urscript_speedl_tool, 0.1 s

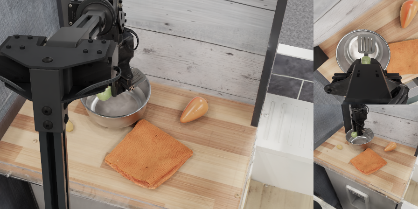R -71 611 572, 0 100 0, 65 0 -76, 18. Camera 684, 0 76 65, 100 0 0

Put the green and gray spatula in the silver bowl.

speedl(in_tool([-0.010, -0.022, 0.008, 0.03, 0.04, 0.00]), a=5)
rq_move(229)
